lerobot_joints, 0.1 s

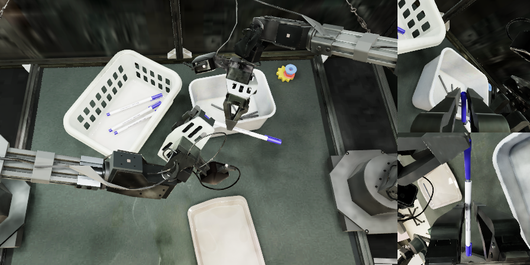R joints -40 11 12 34 78 -30, 138 -117 156, -52 27 -81, 77 -28 -58, 8. L joints -4 26 2 71 63 12, 165 -40 173, 81 -31 -50, 23 -61 76, 6. Camera -154 -27 796, 40 -2 -92, -5 -100 1
{"right_j1.pos": -39.7, "right_j2.pos": 11.0, "right_j3.pos": 11.5, "right_j4.pos": 34.4, "right_j5.pos": 77.7, "right_j6.pos": -29.5, "right_grip.pos": 15, "left_j1.pos": -3.6, "left_j2.pos": 25.6, "left_j3.pos": 1.9, "left_j4.pos": 70.8, "left_j5.pos": 63.3, "left_j6.pos": 12.1, "left_grip.pos": 12}

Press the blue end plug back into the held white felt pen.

{"right_j1.pos": -39.7, "right_j2.pos": 11.0, "right_j3.pos": 11.5, "right_j4.pos": 34.4, "right_j5.pos": 77.7, "right_j6.pos": -29.5, "right_grip.pos": 0, "left_j1.pos": -3.6, "left_j2.pos": 25.9, "left_j3.pos": 1.9, "left_j4.pos": 70.8, "left_j5.pos": 63.2, "left_j6.pos": 12.1, "left_grip.pos": 0}
